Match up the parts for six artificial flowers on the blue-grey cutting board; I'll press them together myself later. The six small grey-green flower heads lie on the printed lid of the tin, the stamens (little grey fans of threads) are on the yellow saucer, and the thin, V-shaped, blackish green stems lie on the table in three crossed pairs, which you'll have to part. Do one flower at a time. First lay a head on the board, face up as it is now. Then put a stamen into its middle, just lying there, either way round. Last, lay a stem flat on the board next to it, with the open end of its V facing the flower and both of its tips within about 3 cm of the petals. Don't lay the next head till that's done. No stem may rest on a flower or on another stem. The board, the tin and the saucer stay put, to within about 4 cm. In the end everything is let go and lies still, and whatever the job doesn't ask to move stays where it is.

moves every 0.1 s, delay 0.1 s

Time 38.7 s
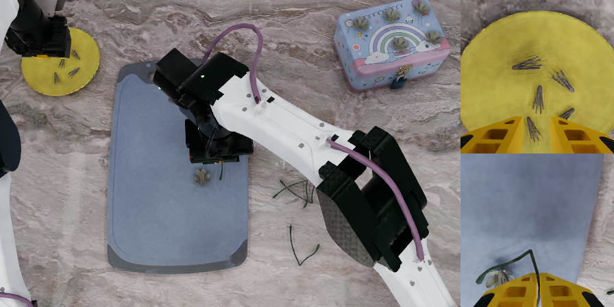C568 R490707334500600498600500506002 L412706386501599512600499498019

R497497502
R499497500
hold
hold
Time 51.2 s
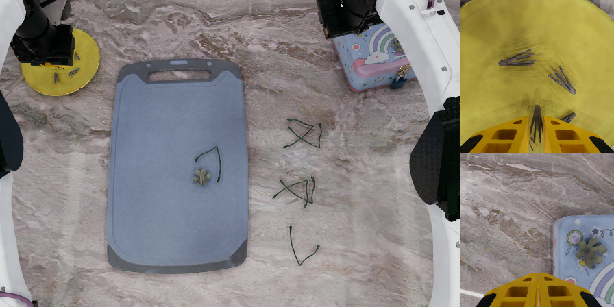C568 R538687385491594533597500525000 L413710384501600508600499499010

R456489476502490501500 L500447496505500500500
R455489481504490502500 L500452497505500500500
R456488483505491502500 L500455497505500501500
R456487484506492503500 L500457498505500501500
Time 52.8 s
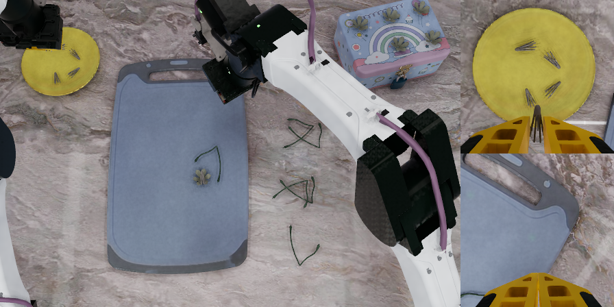C568 R493696364480594527583502555000 L413694383501599514600499499010

R463517496503494501500 L499508500
R463524498503493501500 L500508500
R465528501504492501500 L500507500
R476519505504494501500 L500507500
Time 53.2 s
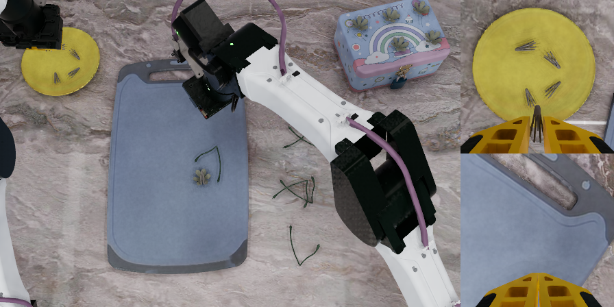C568 R485704362479594525580502560000 L413694383501599514600499499010

R484513508504495501500 L499506500
R487508508504496502500 L500504500
R487507508504496502500
R488510507503496501500
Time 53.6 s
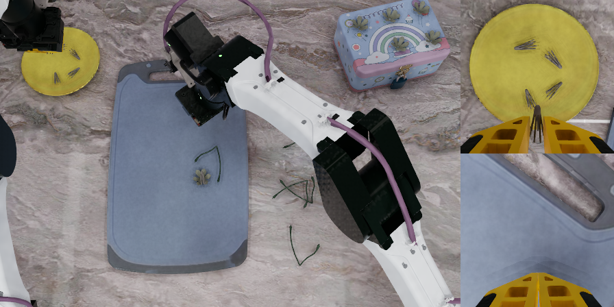C568 R482711363478594526579502562000 L413696383501599512600499499010

R491509505502497500500
R492505503502497500500
R492498504503497501500
R492495504503497501500
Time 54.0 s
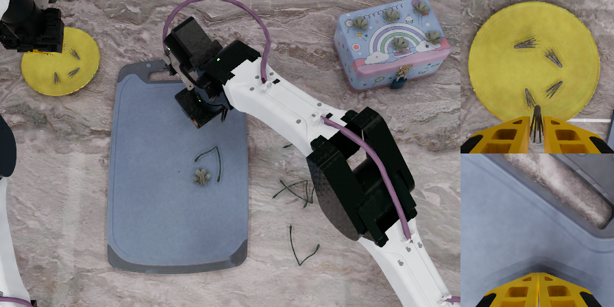C568 R481715363478594525579502562000 L413696383501599512600499499010

R492496503503497501500
R493497502502497500500
R493497502502497500540
R494498501501498500540
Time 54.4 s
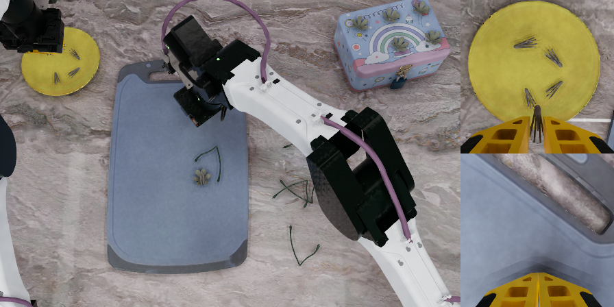C568 R480714364477594527578501563009 L413696382501599512600499499010

R498492497500498500527
R502486494500499499506
R508473489498502498500 L506499499501502500500
R512460484496504497500 L513499497501503500500
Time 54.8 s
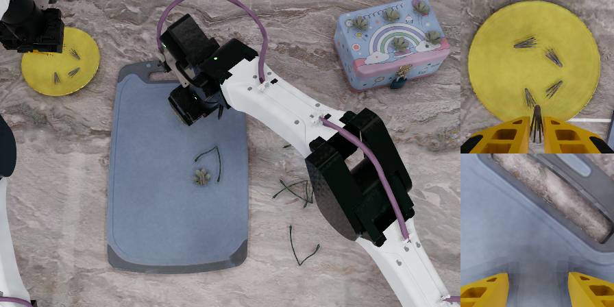C568 R479713365476593527577501564045 L413697382501599511600499499010

R514454482496505497500 L515497497501504500500
R519450475497507497495 L525488499504506500500
R525449467497509497495 L535482500506508500500
R530452461496510497492 L542481498507509500500
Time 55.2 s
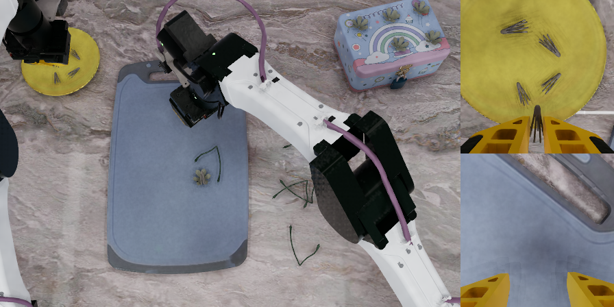C568 R481708361480595524578501563042 L416702379502600505600498497010

R534464455494511496492 L546476498508510500500
R536478453494511495492 L545473498509509500500
R537488452493511494492 L544473499510509500500
R536490453493511495492 L544476497509508500500
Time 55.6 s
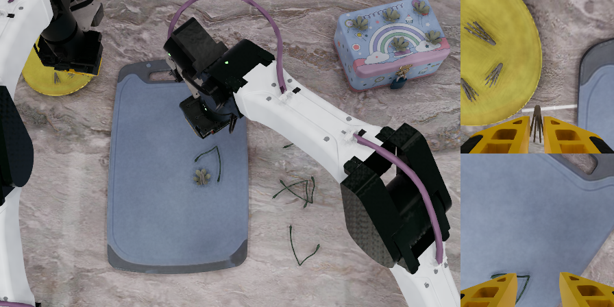C568 R487700349484596521581501558030 L430702375502600504599498485010

R534487455495511496492 L545477497508508499500
R534485456496512497492 L545478497508507499500
R534485456496512497494 L545478496508507499500
R533486457496512498500 L545478494508507499500
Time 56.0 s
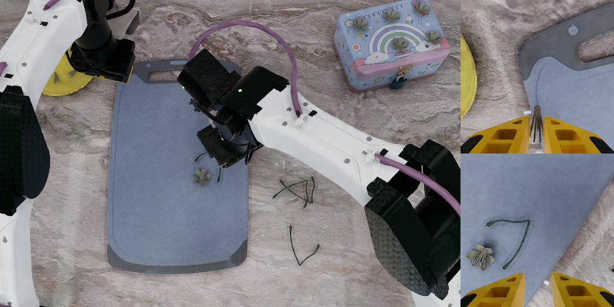C568 R496701335490598515585501553019 L444702371503600505597498474010

R533488457496511497500 L545477495508507499500
R534489456496511497500 L545477495508507499500
R534490456495511497500 L545477495507507499500
R535491455495511497500 L544477495507507498500
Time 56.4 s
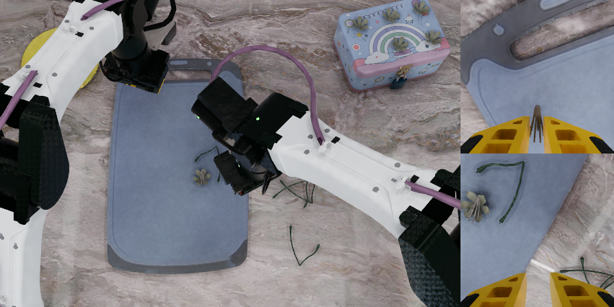C568 R503700323493599511588501547017 L458702367504600504593498465010

R535493455495512497500 L542480497507507498500
R536495453494512497500 L541483500508507498500
R535496453493511496500 L539487501507506498500
R528495465494509497500 L528489504506503499500
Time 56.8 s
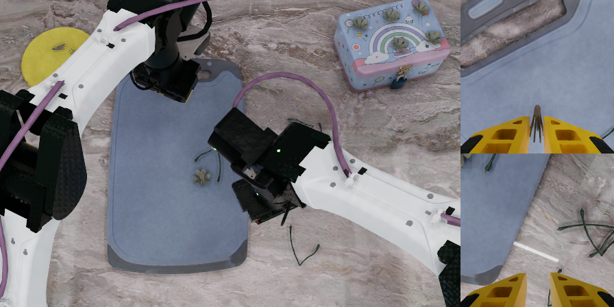C568 R510700311495599509592501540017 L470701363505600505589498455010

R526500467494509497500 L519494507506502499500
R526505468493509497500 L511501507504501500500
R526508467493508497500 L509506507504501500500
R522506471494507498500 L508507507503501500500
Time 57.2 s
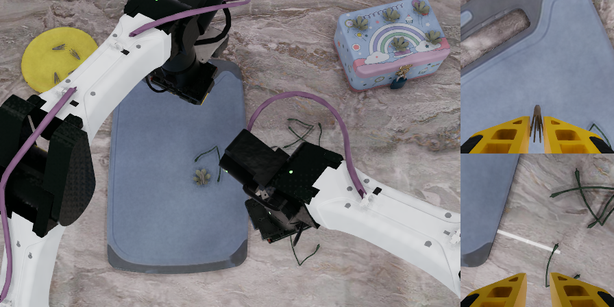C568 R515701304498600506594500535017 L476700362507599507587497452010

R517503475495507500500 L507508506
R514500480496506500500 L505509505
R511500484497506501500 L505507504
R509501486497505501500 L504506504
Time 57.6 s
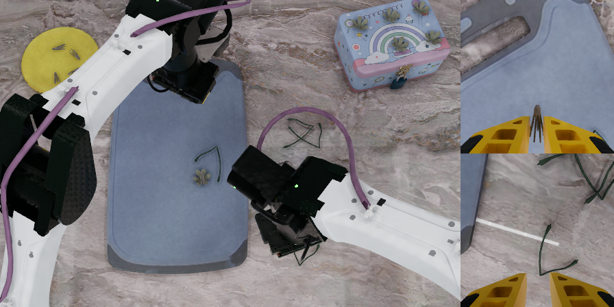C568 R518704300501600503595498532017 L477701363508599509587497452010

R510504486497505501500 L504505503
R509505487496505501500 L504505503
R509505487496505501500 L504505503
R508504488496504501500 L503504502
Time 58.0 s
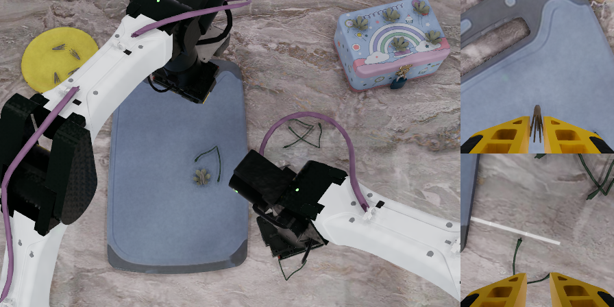C568 R519706299501600502595499531017 L477701363508599509587498452010

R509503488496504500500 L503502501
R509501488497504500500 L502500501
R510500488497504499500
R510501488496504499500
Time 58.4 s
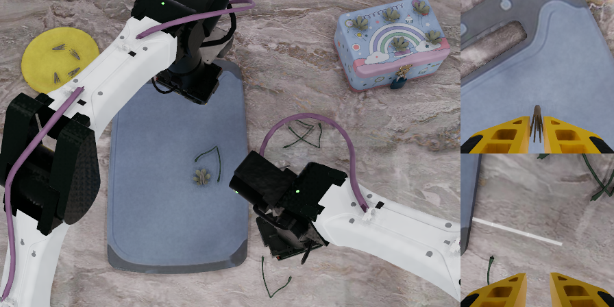C568 R518707299500600502595500530017 L478702364507599510587499451010

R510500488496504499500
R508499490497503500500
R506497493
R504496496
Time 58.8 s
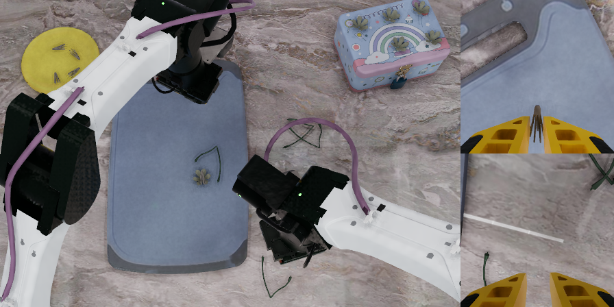C568 R519707297500600500596500528017 L478702364507599510587499451010

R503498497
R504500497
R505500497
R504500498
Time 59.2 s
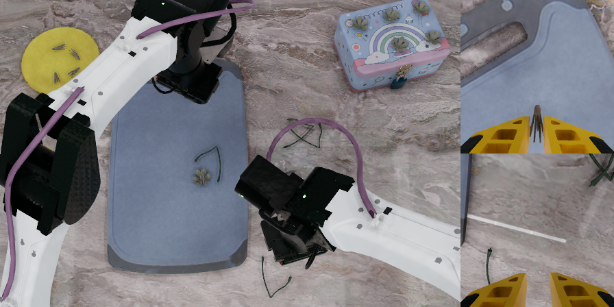C568 R519707296498600500596501527017 L478702364507599510587499451010

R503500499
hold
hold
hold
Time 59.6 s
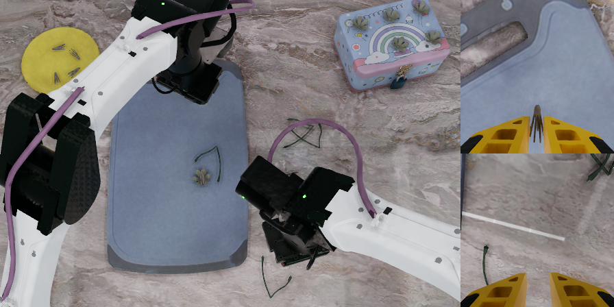C568 R520706296500600499596501527017 L478702364507599510587499451010

hold
R500491500 L497491500500498500500
R500482500 L495483501500496500500
R503472511502500500527 L485480504500494500500
R504464524505501502527 L477476507501493500500
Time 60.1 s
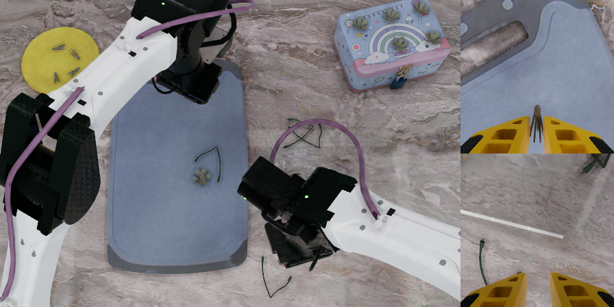C568 R522705295501600498596500527024 L478702364507599510588499452010

R503464531506501503514 L472477508501492500500
R508470537506501502500 L463478511501491500500
R511477541506500501500 L459477512502490500500
R513480545507499500500 L457478512502490499500
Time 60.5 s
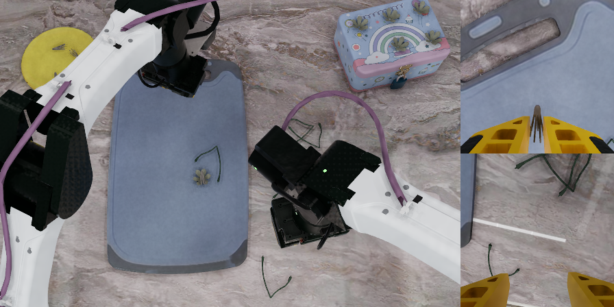C568 R523696303497600502597502523044 L470702367506599509591499459010

R509486536506498499500 L467478507502493499500
R509489538506497498500 L467478506502493499500
R511491542506497498500 L466477507502493499500
R514491551506499498500 L462476509503492499500
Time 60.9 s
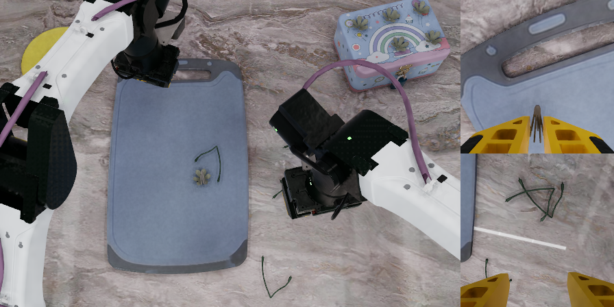C568 R527691312495600506598504522044 L459702371504599509595499468010

R510493543506499498500 L468476507503494499500
R509493542506498497500 L469476507503495499500
R510493544506498497500 L471476507503495499500
R514491552507499497500 L468476508503495499500
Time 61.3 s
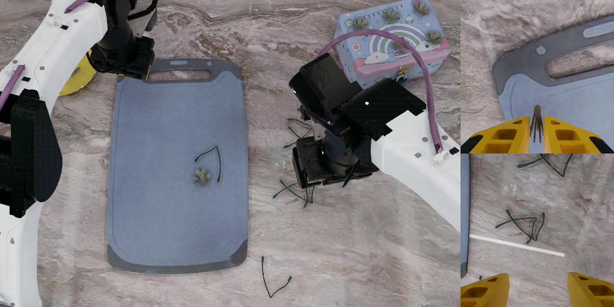C568 R530688323494599509598504520044 L449702374503599510597499477010

R512494544506499497500 L473476507503496499500
R512494543506498497500 L478476506503497500500
R512494545506498497500 L484477505502499500500
R515492552507499498500 L486479505502499500500
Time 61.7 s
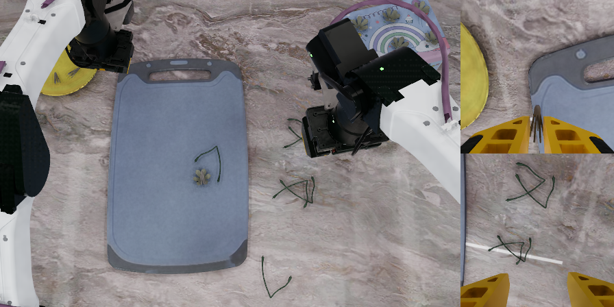C568 R534685334494599514598504519044 L441701376503599511599499484010

R512494544506500498500 L488482504
R512496543506499498500 L489487501
R512496545505499498500 L493488499
R515495552506500498500 L496488499
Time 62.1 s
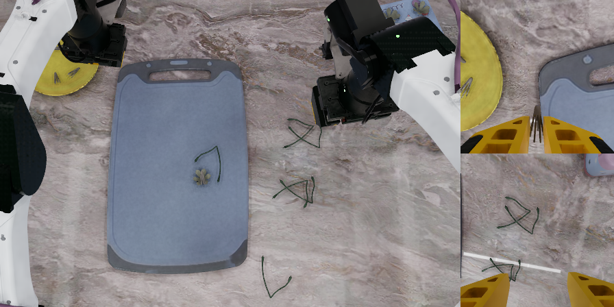C568 R538682345493598518598503518044 L439699378503599512599499486010

R513498544505500498500 L496488499
R513500542505499498500 L496488499
R512502544505499498500 L496491499
R515502553506500498500 L497493499
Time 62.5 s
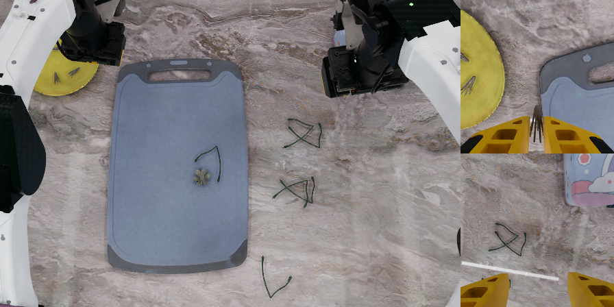C568 R542680355494597522599503516044 L438698378503599512599499485009

R513504545505500499500 L498494499
R513506544505500499500 L500495500
R513507545505499499500 L501496501
R514508554507500499500 L501496501
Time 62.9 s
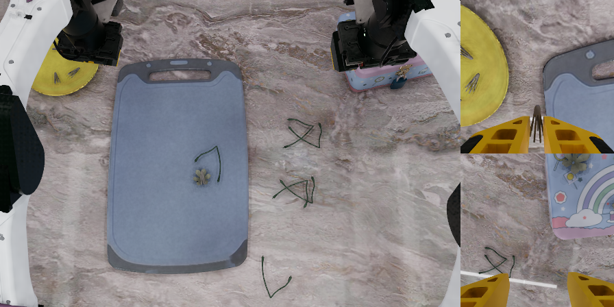C568 R546680367494596526599502515044 L437697377502599511599499484009

R512509544505500499500 L501496501
R511514539505500499500 L501497501
R509516536504499499500 L501497501
R509517538505499500500 L501497501
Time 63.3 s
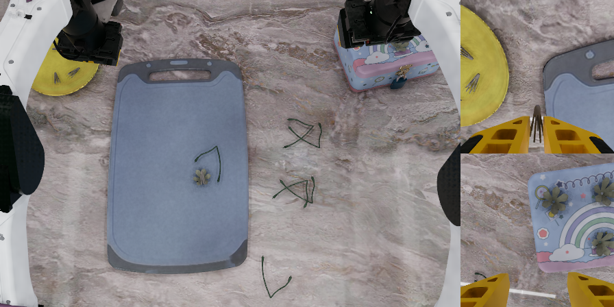C568 R549681377495595529599501513044 L438697377502599511599499484009

R509517538505500500500 L501497501
R508515533505500500500 L501497501
R504511529506499500500 L501497501
R502511526506499500500 L500497501
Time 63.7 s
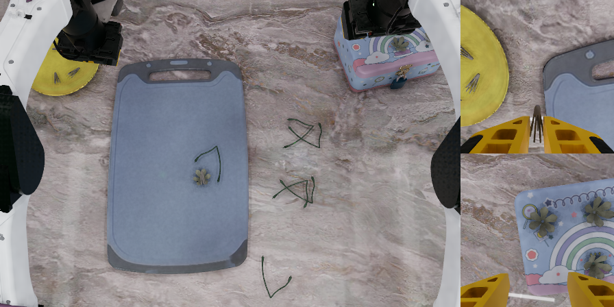C568 R552685382496595530599500512044 L438697377502599511599499484009

R501512525506499500500 L500497501
R501514527507499500500 L500497501
R502516528507499501500 L500498500
R502517528507500501500
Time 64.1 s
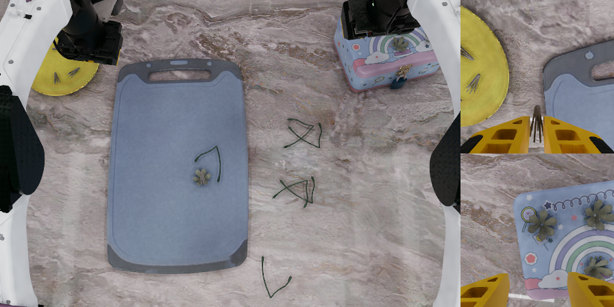C568 R552685383496595530599500513044 L438697378502599512599499484009

R502519527506500500500
R502520524505500500500
R502519522505500500500
R502516521505500500500
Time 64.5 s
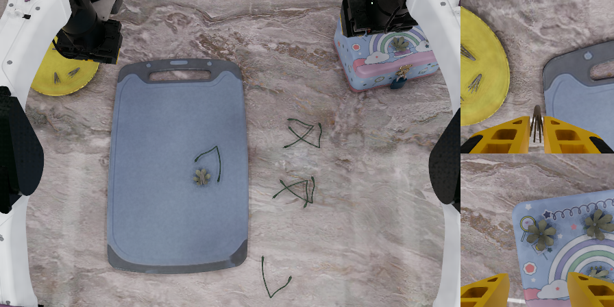C568 R552686385496595532599500512044 L438696378503599512599499484009

R502515519504500500500 L500502500
R502514519504500500500 L500502500
R503514519504500500500 L500502500
R503512517504500500500 L500502500
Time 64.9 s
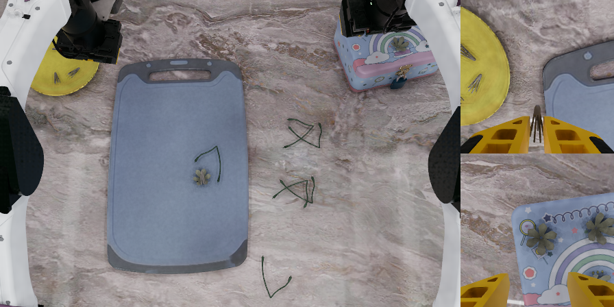C568 R552688387496594532599500512044 L438696378503599512599499484009

R502505514504499500500 L500502500
R500498510504499500500 L500502500
R499495506503499500500
R499496503
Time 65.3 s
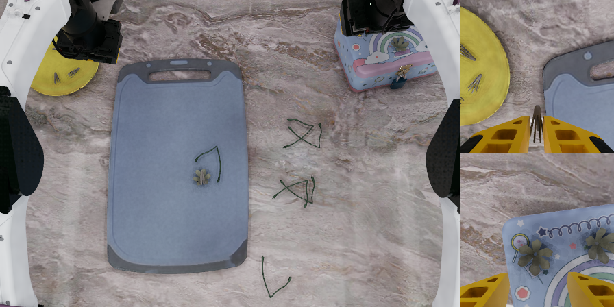C568 R553691390496594534599500512044 L438696378503599512599499484009

R499497502
R499497501
R499497501
hold
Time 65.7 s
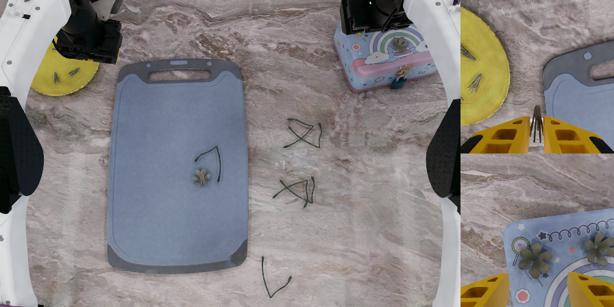C568 R553691390495593536599500513044 L438696378503599512599499484009

hold
R499501498
R499502498
R499502498
R500502498
R499501498
R499501498
R500501498
R499506500
R498510502
R498510502
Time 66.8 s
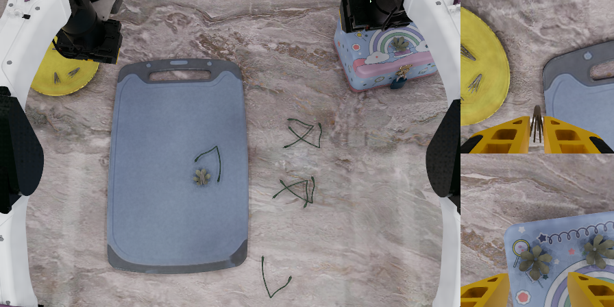C568 R553691391495593536599500513044 L438696378503599512599499484009

R498511503
R497509505
R496508506
R496509507
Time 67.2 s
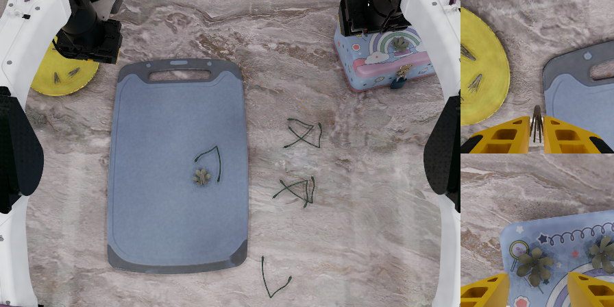C568 R553694391496594534599500513044 L438696378503599512599499484009

R497509507
R497508507
R497505506
R497504505
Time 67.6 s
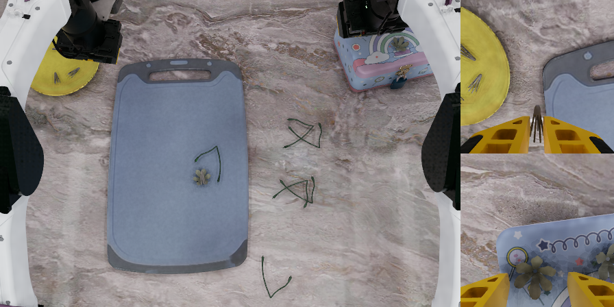C568 R552696392496594534599500513044 L438696378503599512599499484009

R497504504
R497504503
R497504503
R497503503
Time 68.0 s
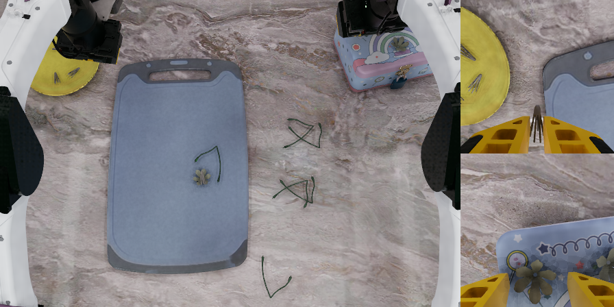C568 R552696392496594535599500513044 L438696378503599512599499484009

R497503502
R498503500
R498503499
R498503498
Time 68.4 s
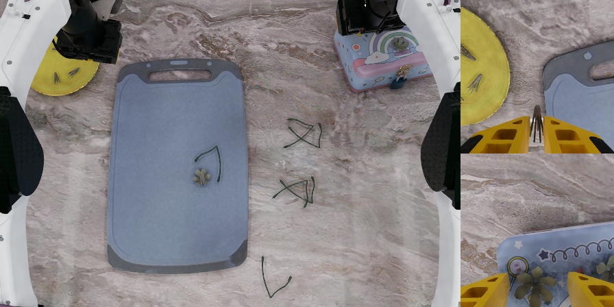C568 R552696394495593536599500513044 L438696378503599512599499484009

R499502498
R499502498
R500502498
hold
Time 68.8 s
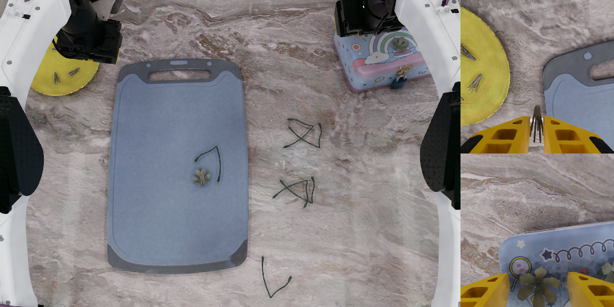C568 R552697393495593536599500513044 L438696378503599512599499484009

hold
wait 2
R500499500500499500495
R500499500500499500495
R501499500500499500492
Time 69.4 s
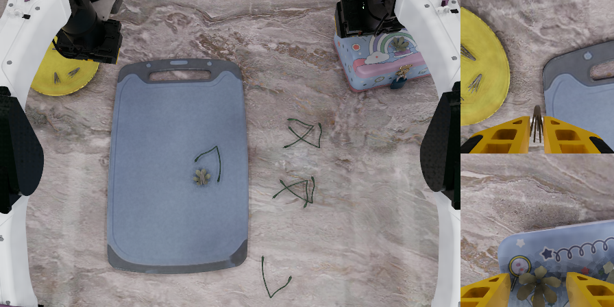C568 R552697393495593535599500512041 L438696378503599512599499484009

R501499500500500500492
R501499500500500500492
R501499500500500500492
R501499500500500500495
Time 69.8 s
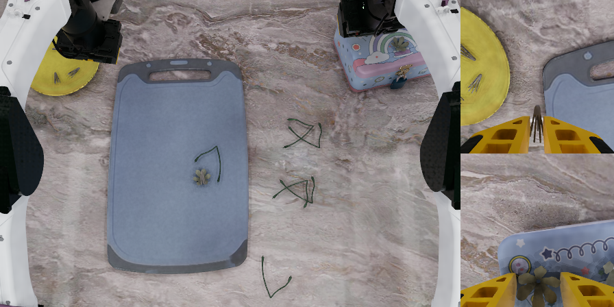C568 R552697393495593535599500513032 L438696378503599512599499484009

R501499500500500500495
R501491498500500500506
R501482496
R499468492500497500500
R497455487500494500500
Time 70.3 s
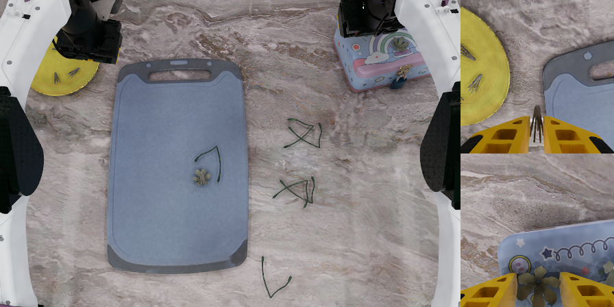C568 R552697393495594535599500513032 L438696378503599512599499484009

R496450486501493500500
R483453480501492500500
R471455475501490501500
R467455475502490501500
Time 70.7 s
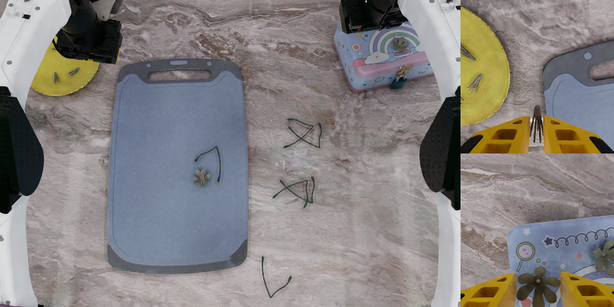C568 R550692391495594533599499517032 L438696378503599512599499484009

R461460475503490501500
R462468476503491502500
R462477475502491502500
R461485475502492501500
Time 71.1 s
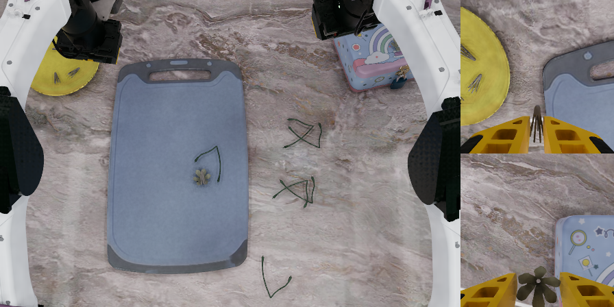C568 R537687385492594532596499527032 L438696378503599512599499484009

R460487478503492502500
R459486482505493503500
R473479491507496503500
R473478493508497504500
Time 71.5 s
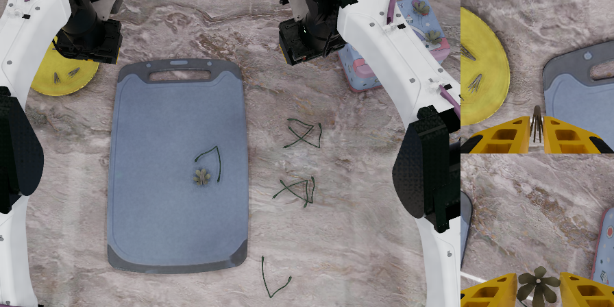C568 R524692377490596527593500537032 L438696378503599512599499484009

R471478493508496504500
R465482490507495504500
R457484486507494504500
R456486485506494504500
